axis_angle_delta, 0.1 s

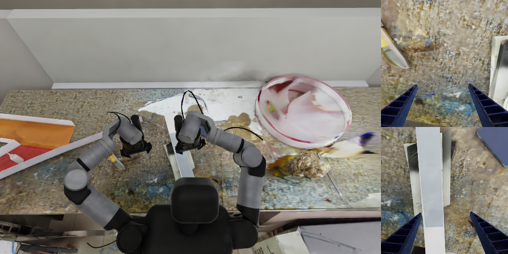R 387 -14 174, 17 4 -98, 28 -96 1, 84. L 390 260 130, 11 3 -99, 28 -96 0, 89. Camera -107 -7 1160, 55 -1 -84, -1 -100 0

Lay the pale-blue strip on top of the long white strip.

right position: 0.0 -0.2 0.6; rotation: 0.78 -0.53 -0.32 0.3; gripper: 8.5
left position: 0.0 0.0 0.0; rotation: -0.43 0.43 -0.79 0.1; gripper: 9.1
